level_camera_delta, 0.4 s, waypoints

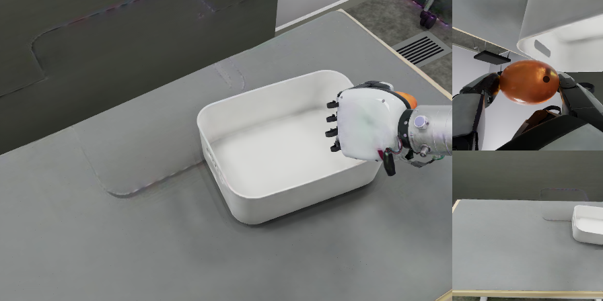R 225 615 550, 29 57 77, -96 13 27, 66, tips 36 26 153, 39 118 159, 11 69 89, -8 71 85, -27 74 81. Camera 764, 0 77 63, 100 0 0

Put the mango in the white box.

R455504530500550501457t500500500
